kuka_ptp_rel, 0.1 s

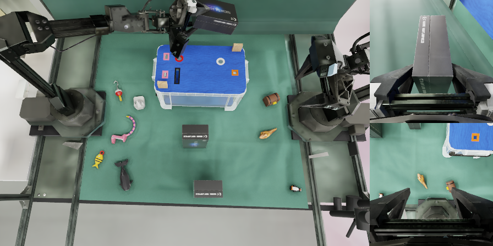R joints 16 -46 25 -6 85 13, -28 -273 309, -1 43 -90, 100 2 0, 74. L joints 29 3 20 58 -7 34, 250 -13 264, 39 -86 -32, -14 29 -95, 50. Camera -302 24 873, 30 2 -95, 2 -100 -1

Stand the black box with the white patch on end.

R: GRIP(74.2)
L: PTP_REL {A1 -1.29, A2 0.34, A3 -0.76, A4 0.04, A5 1.23, A6 0.30}
L: GRIP(7.4)
